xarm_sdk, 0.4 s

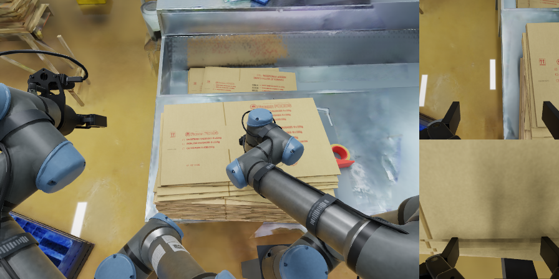R 304 -175 185, -34 -1 -94, 3 -100 0, 88. L 373 326 518, 47 1 -88, 1 -100 0, 87. Camera 10 2 1047, 49 -2 -87, -4 -100 0
right.set_servo_cartesian([303.6, -174.9, 184.6, 179.8, 20.1, 1.5])
right.set_gripper_position(850)
left.set_servo_cartesian([372.7, 326.1, 518.3, -179.7, -28.2, 0.3])
left.set_gripper_position(849)

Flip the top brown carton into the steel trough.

right.set_servo_cartesian([325.3, -175.2, 218.7, 179.8, 20.0, 1.4])
